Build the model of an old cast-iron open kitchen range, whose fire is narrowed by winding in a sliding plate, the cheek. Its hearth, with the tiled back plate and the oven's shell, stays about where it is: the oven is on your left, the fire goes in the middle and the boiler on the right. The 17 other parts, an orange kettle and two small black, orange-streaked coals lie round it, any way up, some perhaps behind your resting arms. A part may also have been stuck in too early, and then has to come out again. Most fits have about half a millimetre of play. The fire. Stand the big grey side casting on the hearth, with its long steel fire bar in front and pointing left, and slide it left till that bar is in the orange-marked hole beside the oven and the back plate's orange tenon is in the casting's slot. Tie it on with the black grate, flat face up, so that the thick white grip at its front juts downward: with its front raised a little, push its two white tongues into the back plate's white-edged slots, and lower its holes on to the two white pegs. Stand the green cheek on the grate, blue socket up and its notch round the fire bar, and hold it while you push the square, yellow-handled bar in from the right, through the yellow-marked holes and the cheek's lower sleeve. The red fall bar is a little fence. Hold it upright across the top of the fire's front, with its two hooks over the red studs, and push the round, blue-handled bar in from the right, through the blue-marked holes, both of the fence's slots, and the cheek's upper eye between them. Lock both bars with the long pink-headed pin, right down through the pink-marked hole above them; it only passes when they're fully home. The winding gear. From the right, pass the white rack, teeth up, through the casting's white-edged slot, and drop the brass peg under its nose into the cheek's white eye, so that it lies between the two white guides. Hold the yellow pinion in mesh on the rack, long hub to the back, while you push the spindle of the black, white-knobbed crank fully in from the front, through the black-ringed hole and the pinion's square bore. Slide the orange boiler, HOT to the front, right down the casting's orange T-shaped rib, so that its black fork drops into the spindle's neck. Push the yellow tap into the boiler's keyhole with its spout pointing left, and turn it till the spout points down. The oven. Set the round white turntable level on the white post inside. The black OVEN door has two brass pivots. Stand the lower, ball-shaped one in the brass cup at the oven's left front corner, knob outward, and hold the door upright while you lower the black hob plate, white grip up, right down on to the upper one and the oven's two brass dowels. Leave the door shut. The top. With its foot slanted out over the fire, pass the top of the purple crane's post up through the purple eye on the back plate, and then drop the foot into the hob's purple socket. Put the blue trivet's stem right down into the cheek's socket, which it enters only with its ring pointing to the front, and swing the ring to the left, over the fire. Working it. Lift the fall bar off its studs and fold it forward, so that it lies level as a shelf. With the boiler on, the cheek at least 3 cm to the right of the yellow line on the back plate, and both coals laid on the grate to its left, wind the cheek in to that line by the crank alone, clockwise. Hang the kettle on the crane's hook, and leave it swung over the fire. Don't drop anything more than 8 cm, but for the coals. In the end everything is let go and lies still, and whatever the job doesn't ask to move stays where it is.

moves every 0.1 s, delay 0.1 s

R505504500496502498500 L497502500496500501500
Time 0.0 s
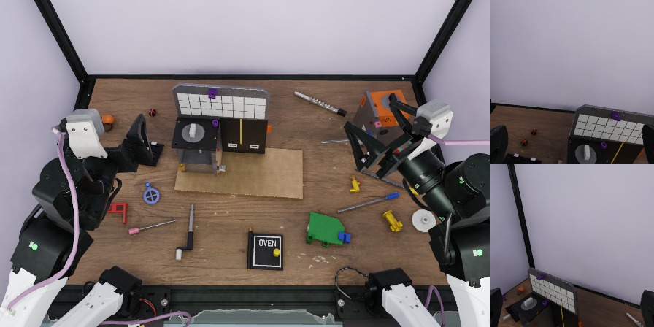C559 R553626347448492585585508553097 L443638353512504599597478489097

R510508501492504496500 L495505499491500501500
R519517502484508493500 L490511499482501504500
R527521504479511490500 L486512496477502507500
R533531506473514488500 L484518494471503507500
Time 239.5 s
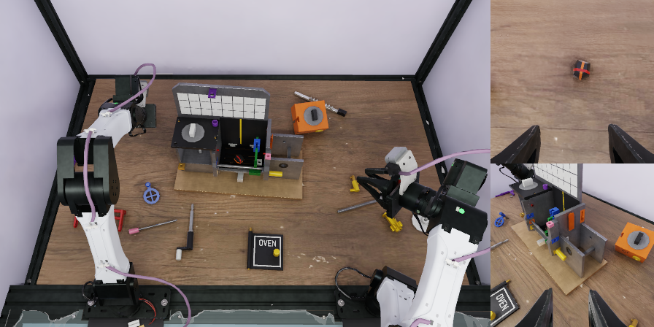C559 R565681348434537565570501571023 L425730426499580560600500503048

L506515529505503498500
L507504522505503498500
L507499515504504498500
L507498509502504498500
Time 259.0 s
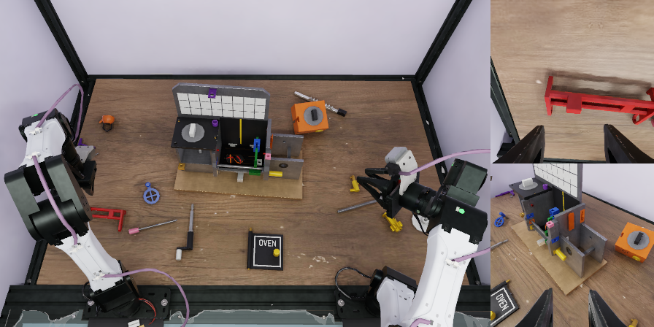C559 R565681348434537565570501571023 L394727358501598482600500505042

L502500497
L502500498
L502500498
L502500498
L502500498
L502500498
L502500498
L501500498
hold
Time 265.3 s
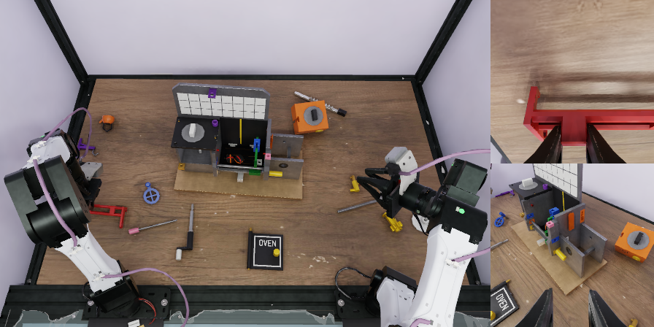C559 R565681348434537565570501571023 L394738354501599484600498492016

L524435500510501499490
L551453491515501496490
L573475481518501493490
L583488482521502492490
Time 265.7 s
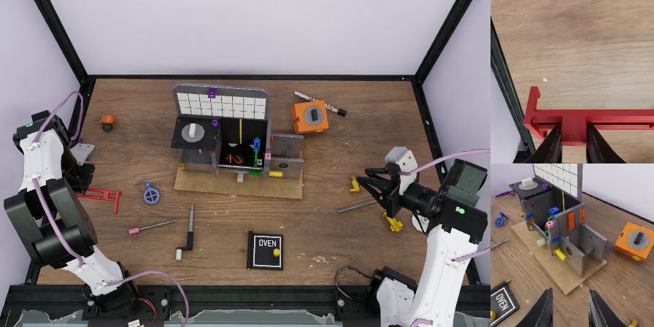C559 R565681348434537565570501571023 L398720355497600499599503490016

L580492488525501492490
L575493495528499493490
L569492500529498493490
L563491503529496494490
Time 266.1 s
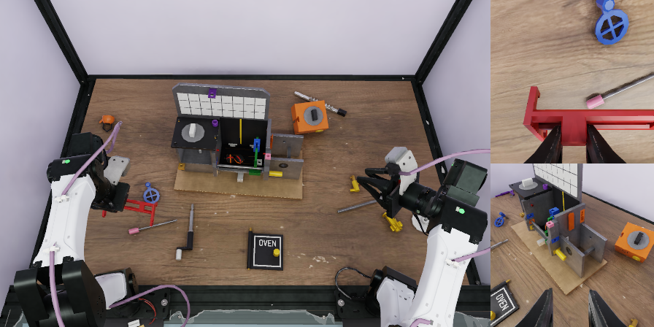C559 R565681348434537565570501571023 L423717346502597522598502482016

L555492505526494493490
L549492506524492494490
L542491508522491493490
L539490509522490493490
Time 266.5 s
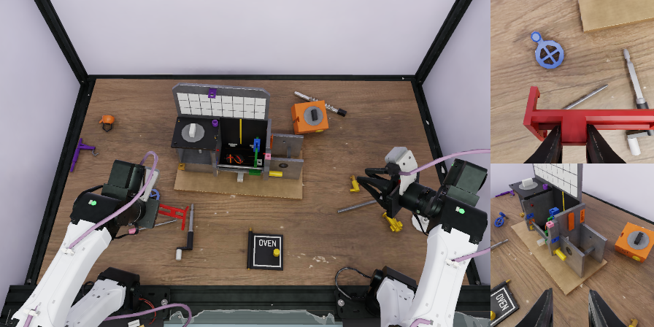C559 R565681348434537565570501571023 L443715343510589544597502475016

L538487510523489492490
L539485510523489492490
L543483510525489490490
L546481511526488489490
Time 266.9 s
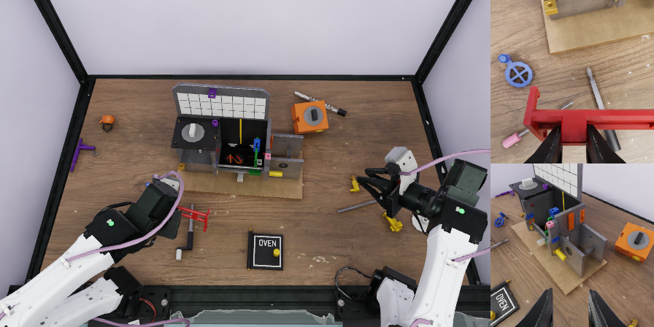C559 R565681348434537565570501571023 L457714340515580559596502473016

L559475514528489486490
L570469517530489483490
L573469532527489484490
L574467546524489484490
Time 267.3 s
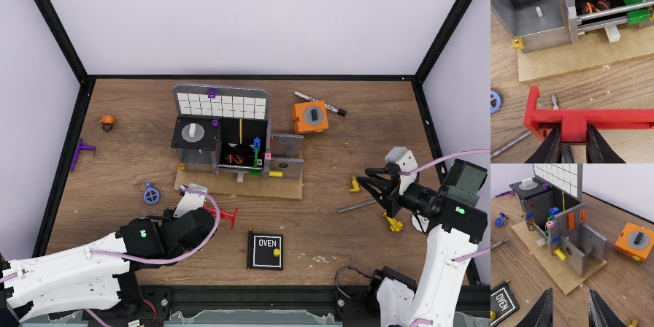C559 R565681348434537565570501571023 L474713340519566573596505471016

L559466556518491483490
L546467559514493484490
L527472551511496487490
L522477541509499491490
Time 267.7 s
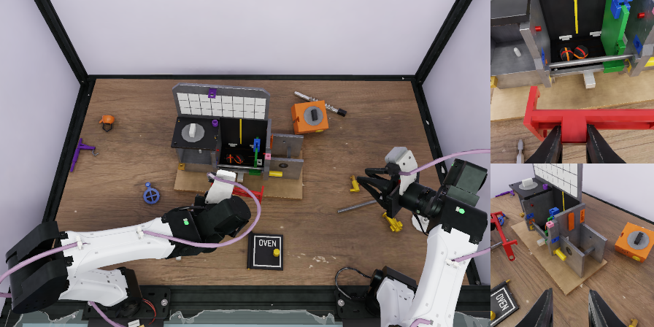C559 R565681348434537565570501571023 L488710354516556582598501480016

L516487526506502495490
L512495517504502497490
L510495511503501497490
L510495508503501497490
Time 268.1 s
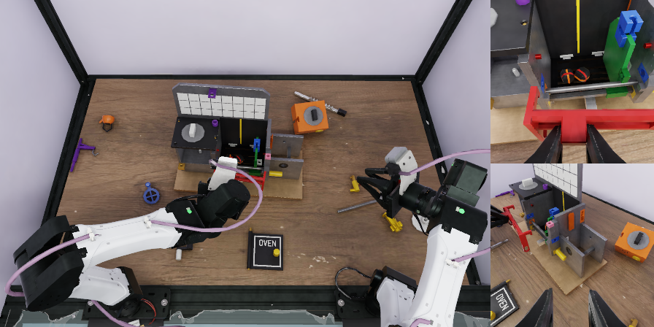C559 R565681348434537565570501571023 L490709361517553583598500480016

L509495506502500497490
L508495506502500497490
L508495506502500497490
L508495506502499497490
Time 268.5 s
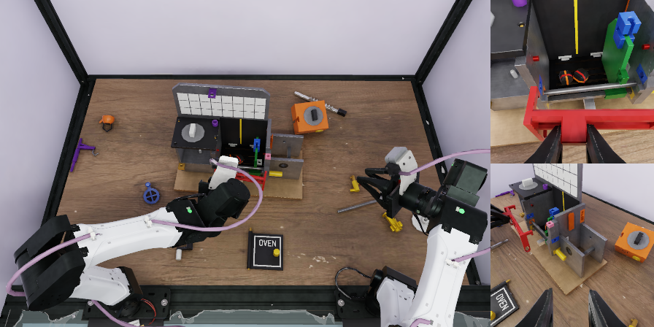C559 R565681348434537565570501571023 L490709361517553583598500479016

L508495506503499497490
L508495506503499497490
L508494506503499497490
L507494506503499497490
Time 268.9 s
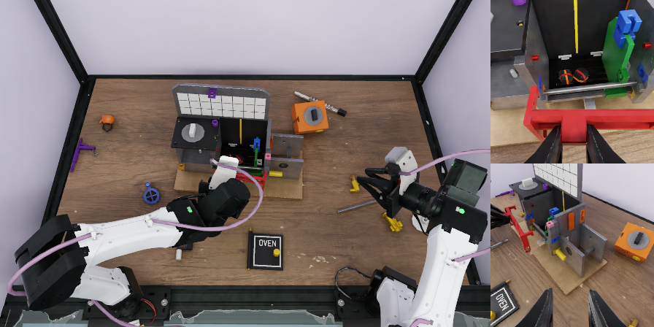C559 R565681348434537565570501571023 L490710361517553583598500479016

L507494506503499497490
L507493506503499497490
L507494506503499497490
L507494506503499497490
L507494506503499497490
L507494506503499497490
L507494506503499497490
L507494505503499497490
L505493504502499497490
L503492503502499498490
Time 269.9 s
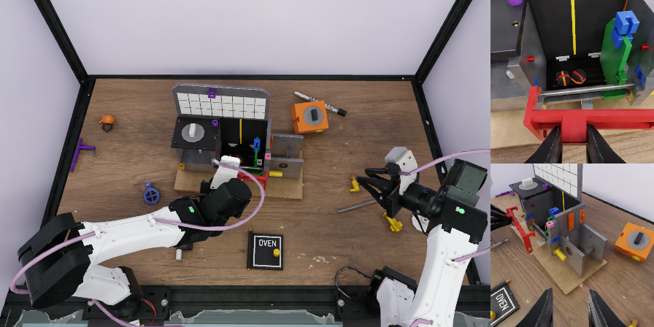C559 R565681348434537565570501571023 L491710362518552583598499479016

L503492502
L502492502
L502493502
L502494502
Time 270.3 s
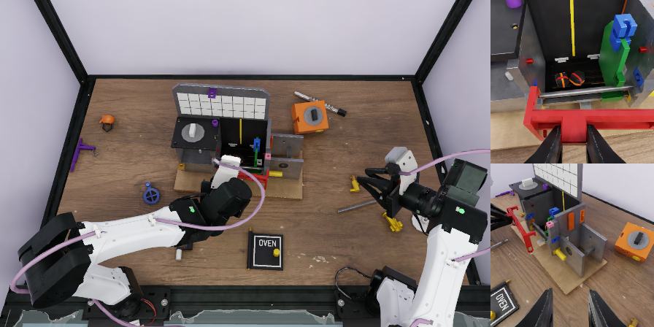C559 R565681348434537565570501571023 L492710362518552584598499479016

L502494502
L502494502
L502494502
L502494502
L501494502
L500496501
L499498501
hold
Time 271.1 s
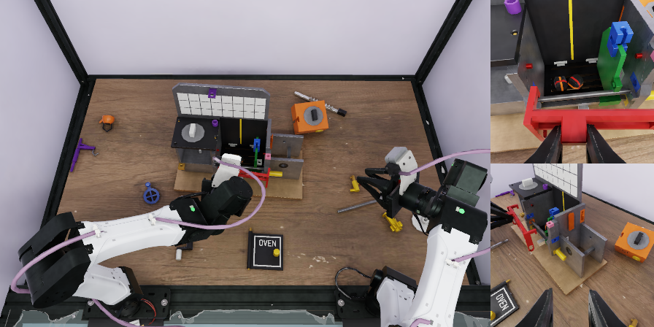C559 R565681348434537565570501571023 L492708363519551584598498480016

hold
L501500503500500499490
L502501505500501499490
L503501507
L503501508
L503502508499503499490
L504501507499503498490
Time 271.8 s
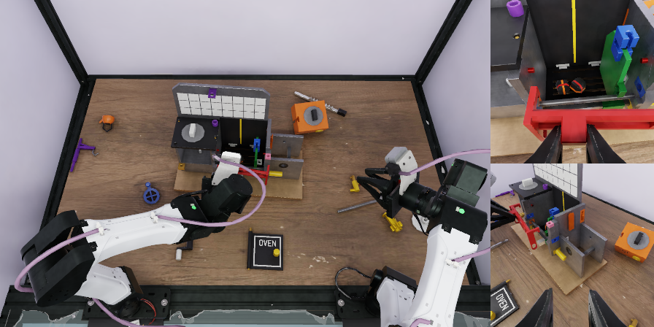C559 R565681348434537565570501571023 L492709365517550585598498481016

L504502507499503498490
L505503507498503498490
L505503506498504499490
L505502506498504499490
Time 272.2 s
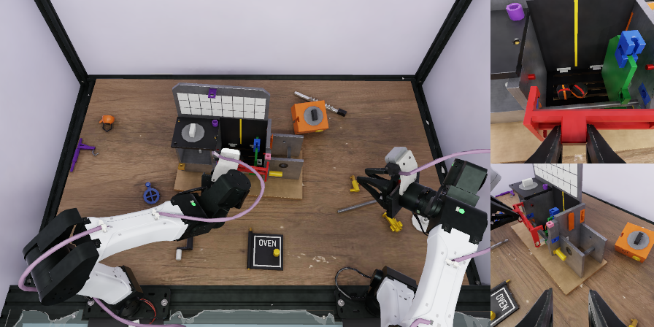C559 R565681348434537565570501571023 L492709367518550585598498481016

L505501506499504498490
L505501505499503498490
L502503503
L500504500498502500490
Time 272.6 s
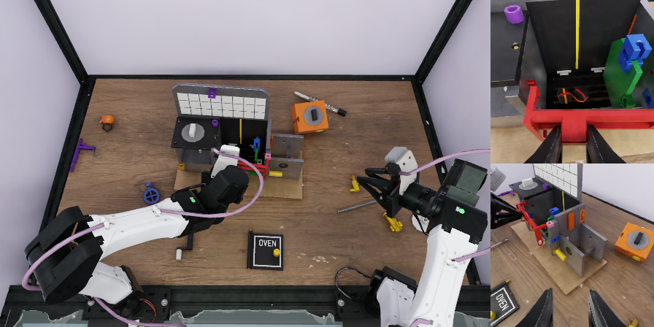C559 R565681348434537565570501571023 L491709369518551584598497481016

L498506498498501500490
L495508497498500501490
L493509496497500502490
L491511496497499502490
L488512495497498502490
L487513494497498503490
L485514495496497503490
L482514495496496503490
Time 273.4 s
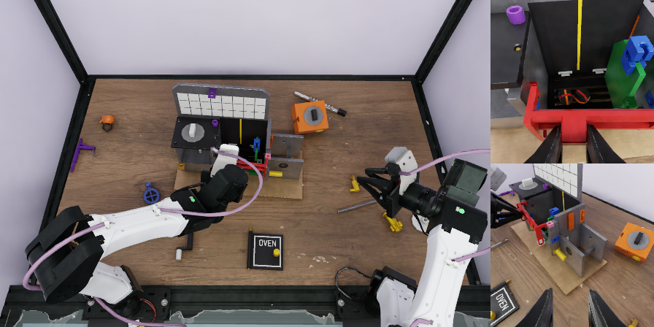C559 R565681348434537565570501571023 L491709370518551584598497481016

L483513495497497503490
L482512495497496502490
L481512495497496502490
L481509496497495501490
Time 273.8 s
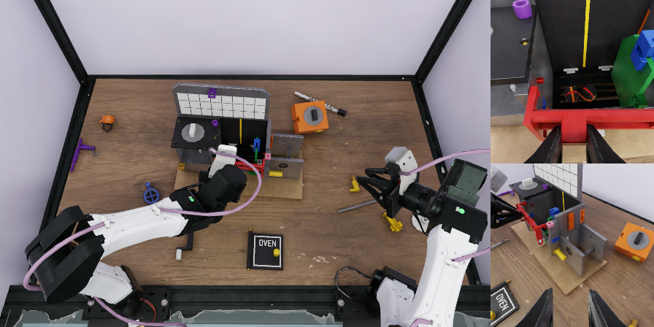C559 R565681348434537565570501571023 L489711370516551584598498482016

L478509496497494501490
L480507498498494501490
L481505500498494501490
L483503502499494501490
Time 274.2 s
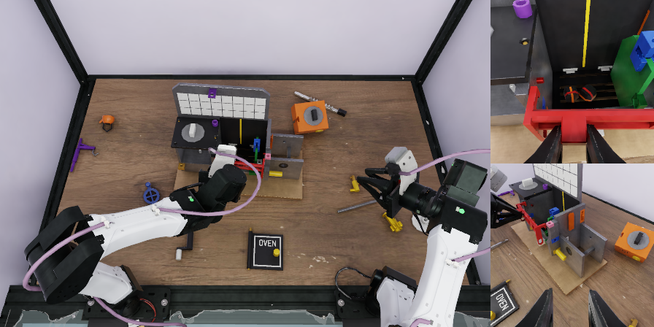C559 R565681348434537565570501571023 L489711370516552584598498483016

L484502503499494501490
L485500505499493500490
L486499506500493500490
L487498509500493500490
L487500510500492500490
L487501511499492501490
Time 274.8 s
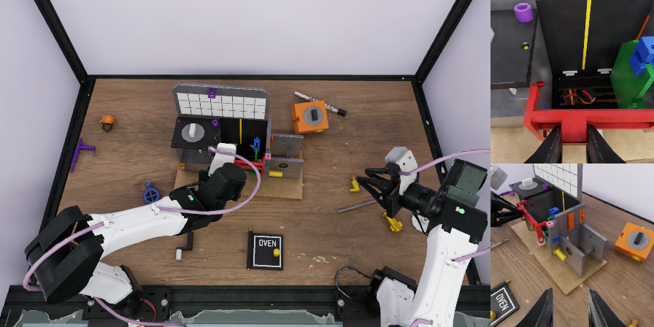C559 R565681348434537565570501571023 L490710371516551584599496483016

L487502512499492501490
L489502511500493501490
L491502509500494501490
L493502509500495501490
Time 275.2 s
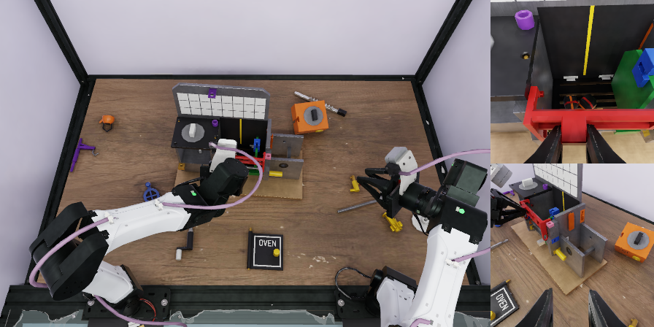C559 R565681348434537565570501571023 L490709373515551585599496485016

L495500509500495500490
L495500507501496500490
L497500507500497500490
L498501507
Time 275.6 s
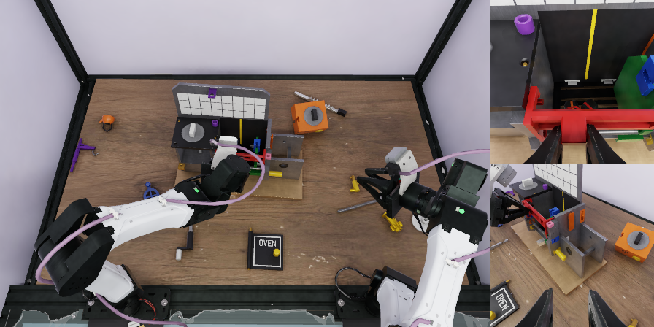C559 R565681348434537565570501571023 L490709375513551585599496487016

L499501507500497501490
L499501505
L499501502
hold
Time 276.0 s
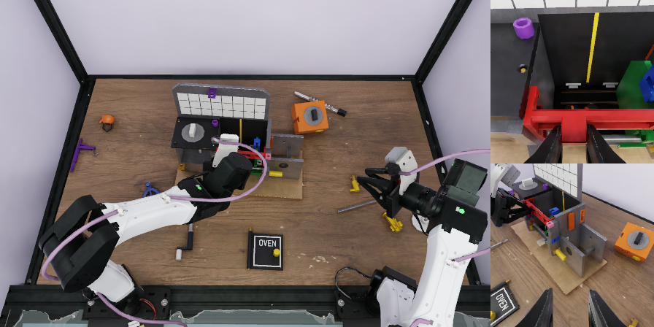C559 R565681348434537565570501571023 L491710377511551585599497489016

hold
hold
hold
hold
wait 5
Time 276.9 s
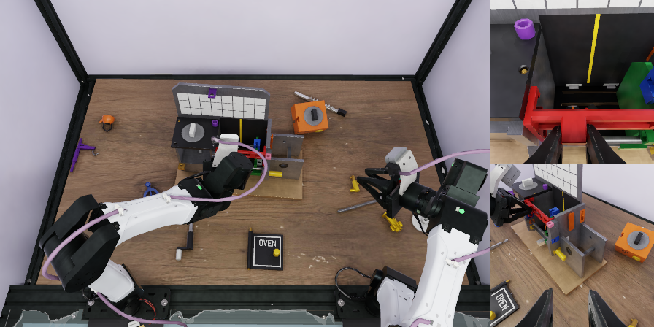C559 R565681348434537565570501571023 L490709377511551585599497489016

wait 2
L501501499499501501490
L503501498
L502506497
L500511497
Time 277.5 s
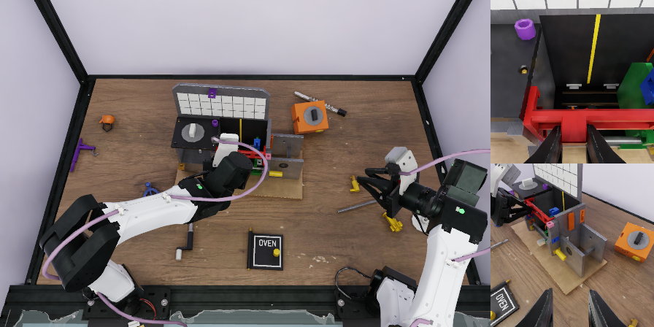C559 R565681348434537565570501571023 L490709377510551585599497490016

L499512497
L499512497
L499513496
L499514496
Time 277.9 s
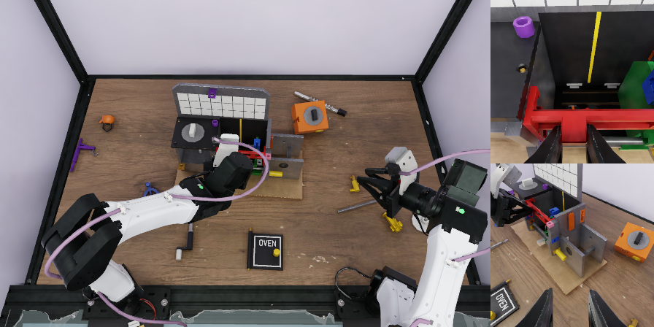C559 R565681348434537565570501571023 L491710378510551585599497490016

L499515496
L498513495
L497510494
L498506496
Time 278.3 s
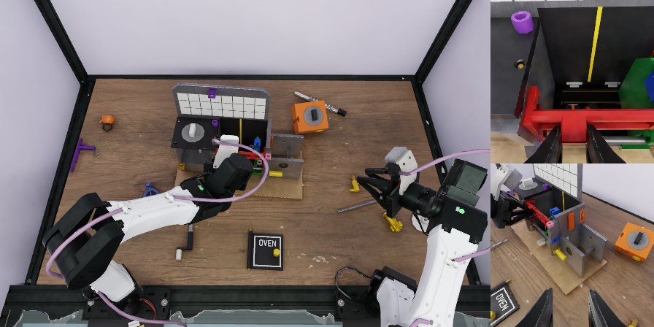C559 R565681348434537565570501571023 L491711378510551586599497490016

L499504498
L499504498
L499503498
L500504497
L500503497
L500504497
L500504497
L500504497
L500504497
L500504497
L500504497
L500504497
L500503497
L500503497
L499503498
L499503498
L499503498
L499503498
L499503498
L499503498
L500503497
L500503498
L499502498
L499502499
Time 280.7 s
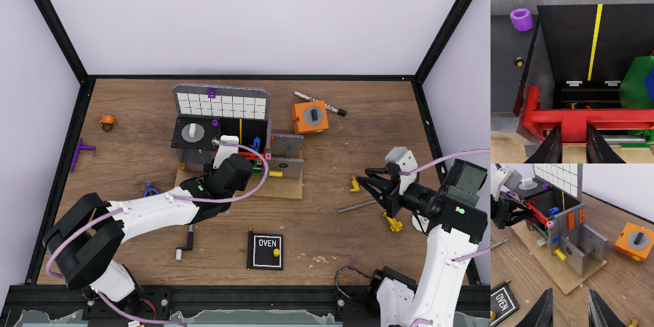C559 R565681348434537565570501571023 L490712377510551585599497490016

L499502498
L499502498
R505510501495505500517 L500501499
R510520503489510501517 L500500500
R516528506481518503511
R522533510475525505500
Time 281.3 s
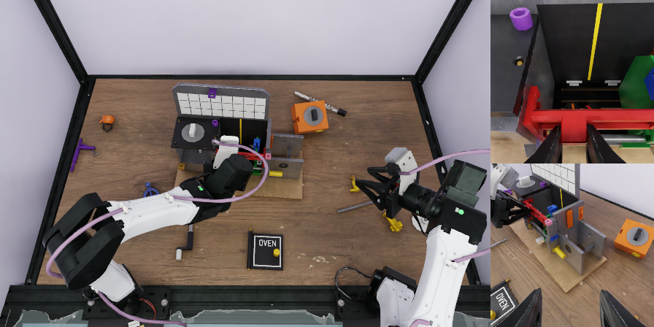C559 R566683348436539566572504569039 L490712377510551585599497490016

R528529514473530505500
R532525517473533505500
R533523518473534505500
R535522519473535506500
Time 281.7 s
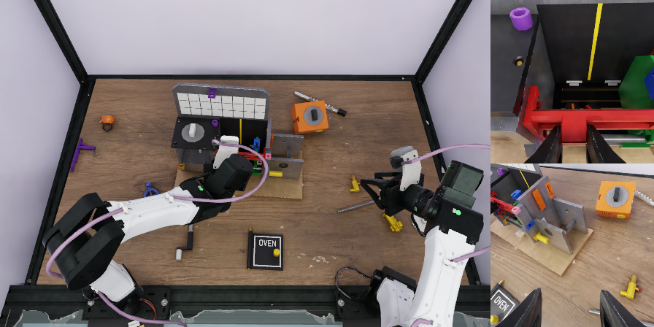C559 R572691350450553569586522545039 L490712377510551585599497490016

R535523517472535506500
R536521515472536505500
R535520515472535504500
R535521514472535503500
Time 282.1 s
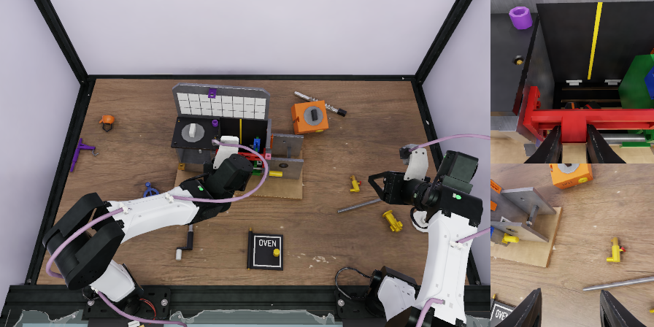C559 R581699354466569563592538509039 L490712377510551585599497490016

R534522512472535503500
R534523510472536503500
R533523509472536503500 L500498501
R532520508472535502500 L501498501
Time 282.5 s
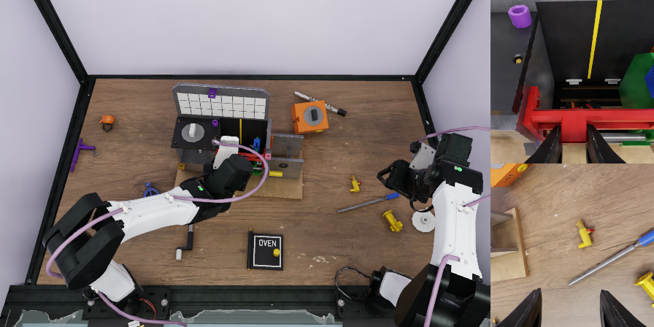C559 R590708359478585548586540469039 L490712377511552585599497489016

R533520508472535502500 L501498501
R533521506472535502500 L501498501
R532521504471535502500 L501498501
R532521503471535502500 L501498501
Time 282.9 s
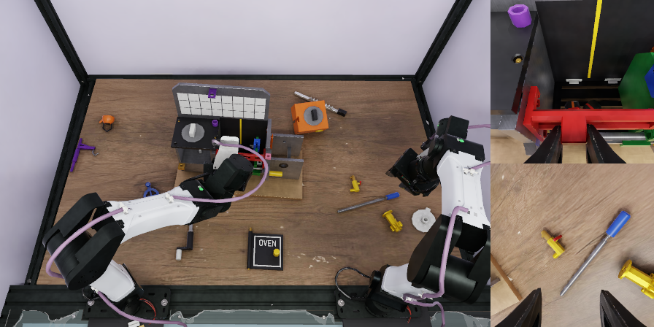C559 R598715363485595529569531435039 L490712377511552585599497489016

R531520503470535502500 L501498501
R532521500470535502500 L501498501
R524528495474530501500 L501498501
R516535490478524501500 L501498501
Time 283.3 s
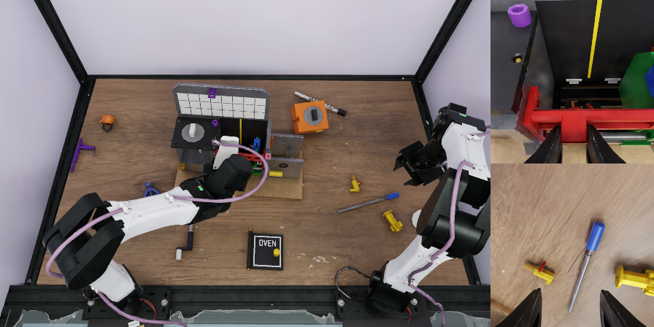C559 R606722368485599508545514412039 L490712377511552585599497489016

R505533486484515499500 L501498501
R500529489490509498500 L501498501
R502519492495505497500 L501498501
R505513497497504498500 L501498501
